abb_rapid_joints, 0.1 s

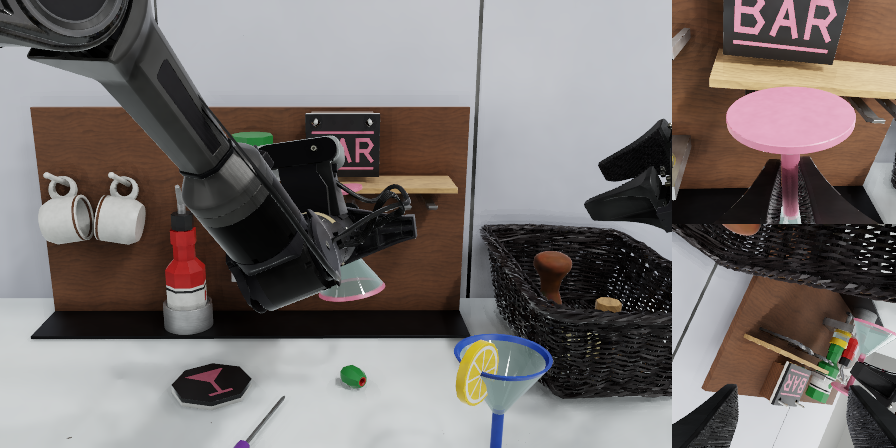R joints -16 105 -64 84 55 33, 454 -244 204, 60 69 -41, -79 47 -39, 60. L joints -42 127 -72 -41 -49 17, 498 11 155, 97 -20 -16, -17 -97 16, 9. Camera -185 29 355, 96 -2 -28, -2 -100 0
T_ROB_R: MoveAbsJ [-15.5,104.9,-64.1,84.1,55.1,33.5], vmax, fine, tool0;
T_ROB_R: g_MoveTo 60.2;
T_ROB_L: MoveAbsJ [-42.3,127.3,-71.9,-40.9,-49.2,17.1], vmax, fine, tool0;
T_ROB_L: g_MoveTo 8.5;

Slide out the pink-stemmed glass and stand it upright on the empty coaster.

T_ROB_R: MoveAbsJ [-7.8,106.6,-71.5,82.8,51.8,29.4], vmax, fine, tool0;
T_ROB_R: g_MoveTo 91.3;
T_ROB_L: MoveAbsJ [-43.9,120.1,-72.2,-48.7,-42.5,6.4], vmax, fine, tool0;
T_ROB_L: g_MoveTo 0.0;
